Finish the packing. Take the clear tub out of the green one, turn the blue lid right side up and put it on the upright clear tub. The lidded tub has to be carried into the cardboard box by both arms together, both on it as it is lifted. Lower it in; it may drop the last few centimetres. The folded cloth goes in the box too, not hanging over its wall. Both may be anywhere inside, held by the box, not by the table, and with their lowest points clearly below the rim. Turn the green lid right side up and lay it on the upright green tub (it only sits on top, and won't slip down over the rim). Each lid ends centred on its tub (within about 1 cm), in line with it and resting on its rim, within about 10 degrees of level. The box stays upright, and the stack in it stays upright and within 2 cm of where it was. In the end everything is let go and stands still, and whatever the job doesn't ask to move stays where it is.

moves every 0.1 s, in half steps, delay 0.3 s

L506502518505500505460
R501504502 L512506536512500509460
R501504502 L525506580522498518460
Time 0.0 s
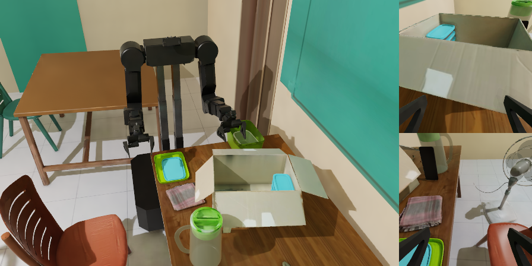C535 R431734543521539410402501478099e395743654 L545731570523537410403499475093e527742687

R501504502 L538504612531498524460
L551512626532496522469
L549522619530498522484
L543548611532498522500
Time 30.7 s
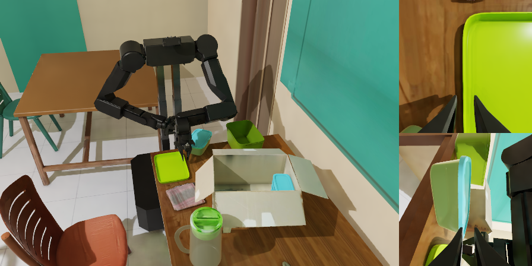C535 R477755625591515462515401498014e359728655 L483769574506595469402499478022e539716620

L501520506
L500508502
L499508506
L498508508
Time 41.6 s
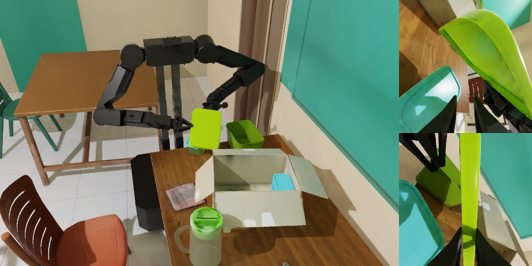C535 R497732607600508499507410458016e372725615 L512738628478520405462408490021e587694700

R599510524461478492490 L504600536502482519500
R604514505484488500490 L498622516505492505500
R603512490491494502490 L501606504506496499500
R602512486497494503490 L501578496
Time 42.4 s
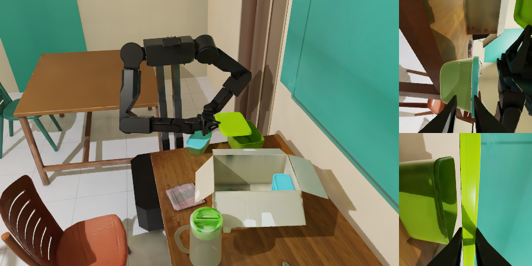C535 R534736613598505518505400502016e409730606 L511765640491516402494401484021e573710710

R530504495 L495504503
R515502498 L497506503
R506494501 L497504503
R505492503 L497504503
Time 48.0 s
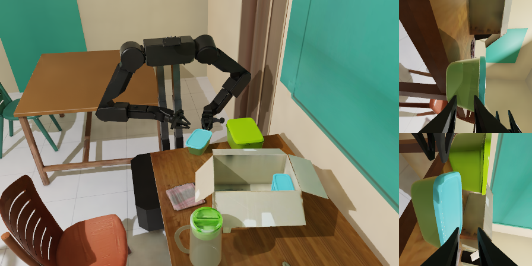C535 R486750629590522462520403490023e368730636 L511766640491517402494401484021e572711710

R504536491
R504512493
R500502492
R502500492
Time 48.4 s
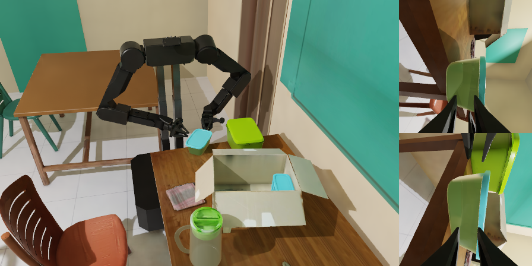C535 R485765629589526462524403490023e368731638 L511766640491517402494401484021e572711710

R500500492
R500500492
R501500494
R501500494
R501500494
R501500494
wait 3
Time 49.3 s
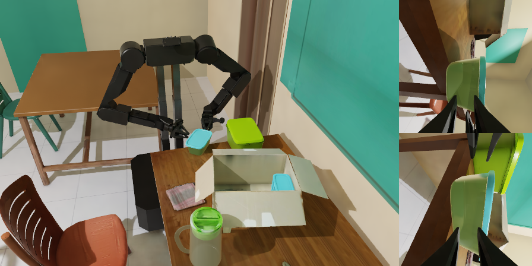C535 R485765628589526462525403491023e368731638 L511766640491517402494401484021e572711710

R500498498500500498540 L500500500500500500540
R500498498500500498540 L500500498500500500540
R499500498500500500540 L500500498500500500540
R499500498500500500540 L500500500500500500540
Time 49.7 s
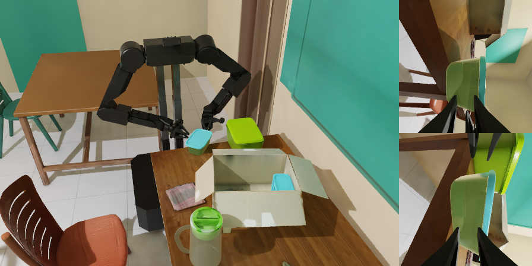C535 R485765628589526462524403491036e369731637 L511766640491517402494401484035e572711710

R510502492500500498528 L500502492500500500529
R521504489500500498512 L498502481500500498513
R540508481 L498504458
R551510478501500496500 L497502437496502501500
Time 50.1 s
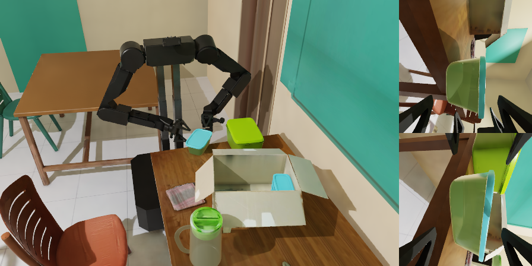C535 R486765628589526462524403491094e370732637 L511766640491517402494401484094e572712709

R547512477 L496498431494502501500
R537516476 L501504438
R521512482 L501504453
R514510485 L502502457
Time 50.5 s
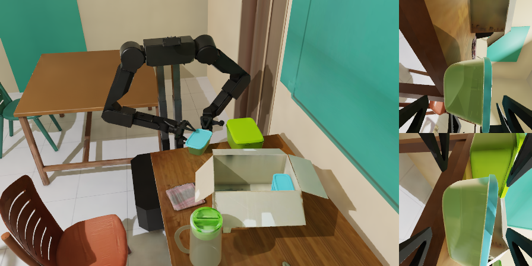C535 R495766625590523463522403492094e376735636 L509767632490517402494402484095e571714706

R506504491 L503502470
R502504492 L504500476
R499500494 L506500485
R498502493 L507498489
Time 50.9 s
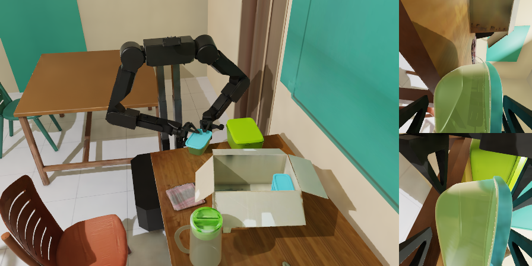C535 R499768623590523463522403492094e380736634 L509768625489517402493402484095e570717702

R498500493 L506498491
R498500493 L506498491
R499500496 L506498491
L506498491
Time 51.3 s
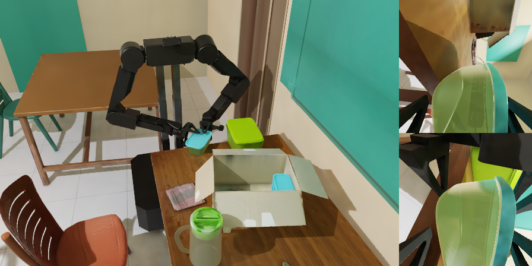C535 R499768623590524463522403491094e381736634 L508768624489517402493402484095e570717701

L504498493
L503498495
L503498497
L503498497
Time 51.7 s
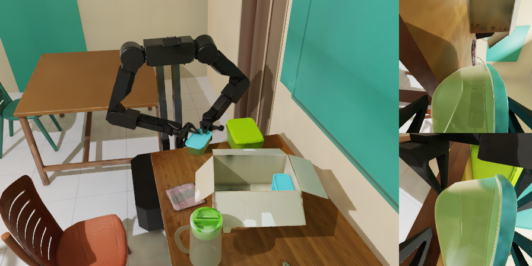C535 R498768622590524463522403491094e381736634 L509768624489517402493402484095e570717701

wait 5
R500500500500500500494 L500500500500500500494
R500500500500500500494 L500500500500500500494
R500494500500500500488 L498496500500500500488
R500488498500500500488 L499490498500500500488
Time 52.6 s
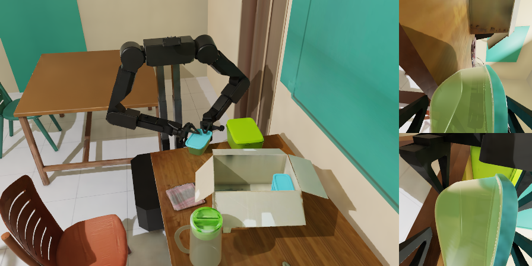C535 R498768622590524462522403491091e381736634 L509768623490516402493401484091e570717701

R498472493499498496488 L496472493499498498488
R495454488498496491488 L496458491499498496488
R485436486496494483488 L483434492497496489488
R477422484496490474488 L477418494495494480488
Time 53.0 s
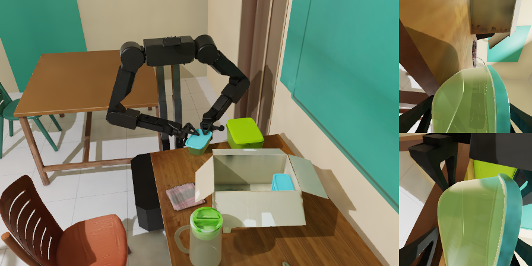C535 R499768622590524463522403491075e380736634 L509768623491518402492402483075e570717701

R470418487496486468488 L467410498494490476488
R467418490493482463488 L461408499493486471488e467520527
R462428488495482464494 L455410499493484471494e448536526
R462434487494482466494 L455418499494482474494
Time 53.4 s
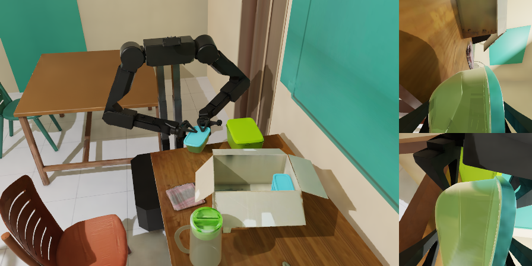C535 R495755619595507470505400494069e374732630 L505753620502515401474405485070e567719702

R482434471497488472494 L474418481498486481494
R496434460501490480504 L488420466503490486504
R520424435503496488500 L515416440505498495500
R536416414503500495500 L532414421505502503500
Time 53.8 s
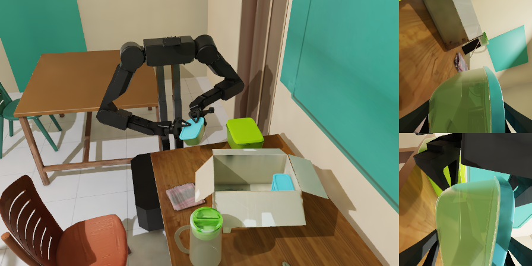C535 R490743615597486481484402492069e371729624 L500739617516514402456412480070e560725701

R552412408506502499500 L551414412507502506500e502512443
R559410401510504502500 L563414404508502508500e500512434
R564408400509504504500 L567414403510502511500
R564404398508506502500 L566410399508502508500
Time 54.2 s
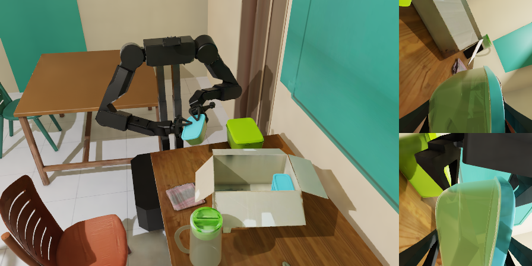C535 R496733601597487480483403485069e374726615 L505729603515522404455415473070e558728692

R565406396507506504500 L566410399506500508500
R563410396507506504500 L566416399508500510500
R566426393508504508500 L569434395507500512500
R567448389509506513500 L570452392509500515500
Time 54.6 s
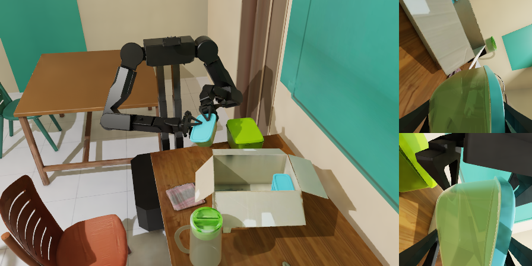C535 R508719582597495476489404473069e385721601 L518715583510535407460416464070e560728674

R571472388505504520500e582452434 L574484393510498519500
R573488386506502524500 L578502392509498523500e510476451
R580506386508502527500 L582524393510496525500e502482459
R580512386505500530500 L584534393510494527500
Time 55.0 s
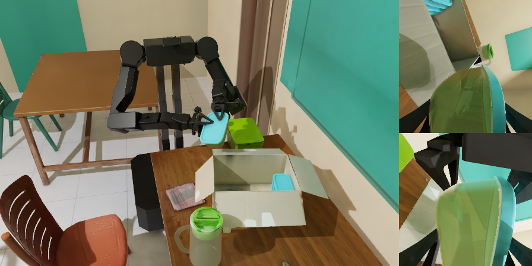C535 R520707561596505474497405468069e399712587 L531704562504540408470413461069e563723655

R572522384506502532500 L574542393513496530500
R569526387507502531500 L570546398516496529500e490478440
R555538404509502529500 L556556413519496525500e480482439
R539550415513502530500 L538568423520494526500
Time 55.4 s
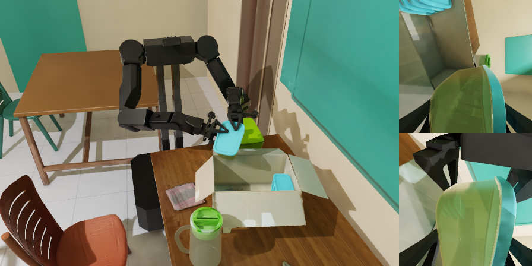C535 R535707539594525476515408463069e417698576 L546706540497543410486410458069e564718646

R521554439515502522500 L521568448520496517500
R513548456512502517500 L511564464521498514500
R501540471507502512500 L501548480517500508500
R498530481503502511500 L497540487514500503504
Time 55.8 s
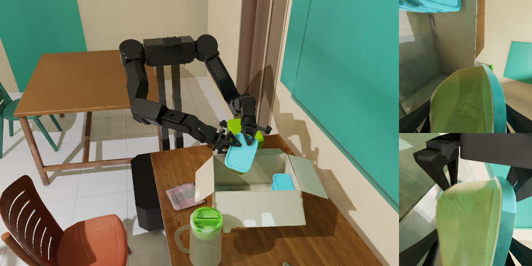C535 R544714524589541481529416454069e434683571 L555714525491550414502414449068e562714636

R498516491500500508500 L497526495508500500500
R499508496497500505500 L496516499
R500502498495498505500 L496512501
R500502500497498505500 L495512503
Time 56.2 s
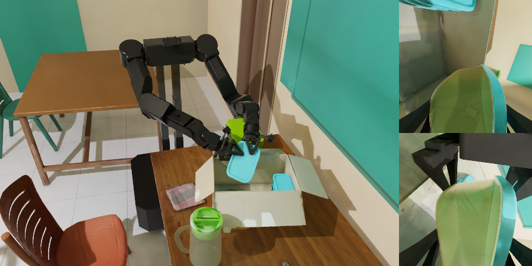C535 R545719520587546483532420449069e442678572 L555720521488556418506418443068e561712632

R500502498495500505500 L495510503
R500500498495498503500 L497510503
L495510503
L497510503
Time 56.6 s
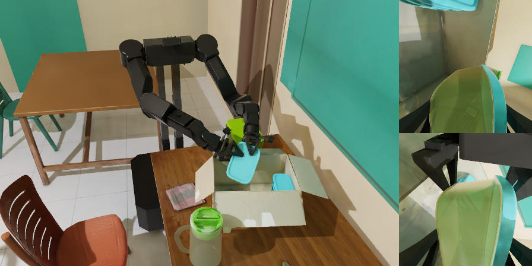C535 R544719520587546483532420449069e442677572 L555720521489556418506418443068e561711631

L497508503
L498506501
L498504501
L498504501
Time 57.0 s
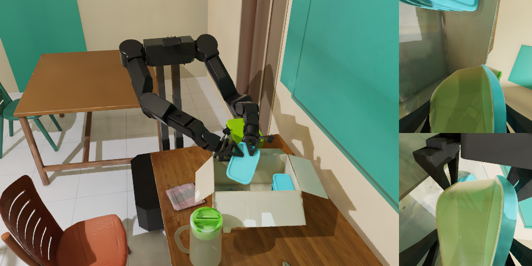C535 R544719520587547483533420450069e442677572 L555720521489556418506418443068e561711631

R503496503
R503496503
R504496501500500500525
R502498500500500500525
R493486502501502496516 L504496499
R482484506 L509494498
R455466514 L508494500
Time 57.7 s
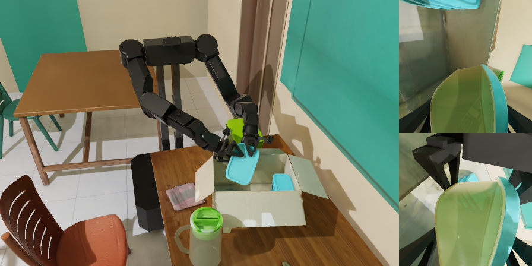C535 R544719520586548483535420451092e442677571 L554721522489558419504419441068e561711631

R428456509505500495500 L508498502
R405456508508504494500 L505498495501506496500
R398472512514508495500 L503496486503514488500
R391506525528516495500 L505504472511528472500
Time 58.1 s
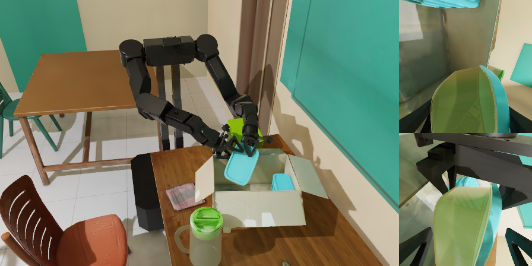C535 R539713522585549482535420452093e433678570 L554721522488558419504419441068e562710630

R378532526540524496500 L512490460512538462500
R367544521544526496500 L518506453515542454500
R361546513544530496500 L517532457518544453500
R361540511544532496500 L515570465521542456500
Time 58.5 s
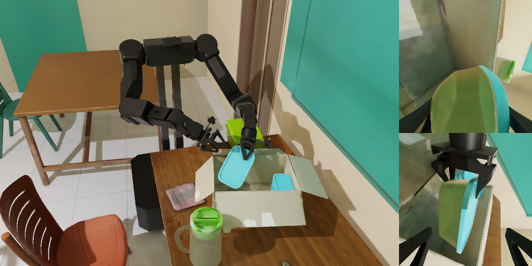C535 R517710524583552480526432432093e411688571 L550722516479565427475424440068e565699624

R362544515544530496500 L514582466520538460500e457448434
R367550513542534498500 L501582471517526473500
R370552511539538499500 L483576475511514488500
R390558512535544498500 L495562488506506493500
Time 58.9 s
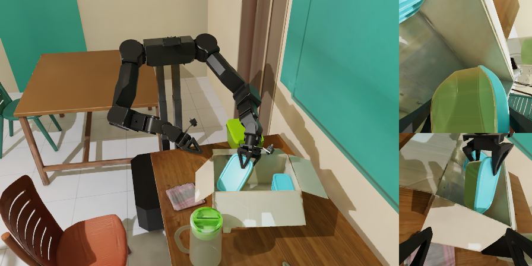C535 R496716526580557480511453412093e397700578 L552732509480577439439442447068e565686614

R406564512531550499500 L509552496
R425568521527552498500 L511530499
R431568522525556500500 L504522501
R433566521524556502500 L494508499
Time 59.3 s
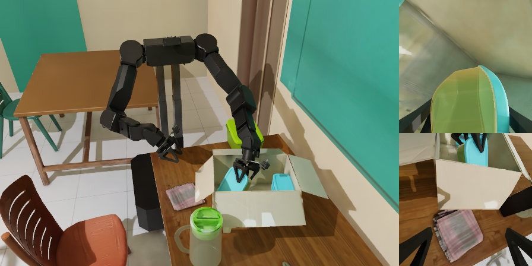C535 R474727526570564467475478406093e384712591 L550745506479580444433447449068e557685607

R437564520524556502500 L494508499
R454564518523552499500 L494504499
R467570517521546497500 L494504499
R491582504515530498500 L494502499
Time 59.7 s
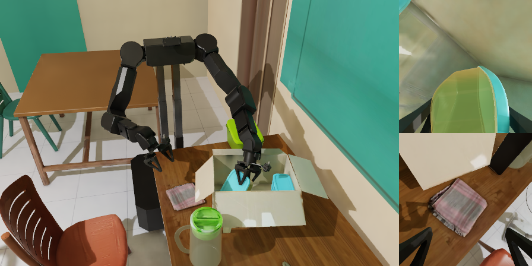C535 R460740526550572452438492422093e383722603 L550746506479580444433447449068e556685607

R511594490510518500500 L494502499
R515592489512510503500 L494504499
R515582498512504503500 L494502499
R503544497505500503500 L496504501
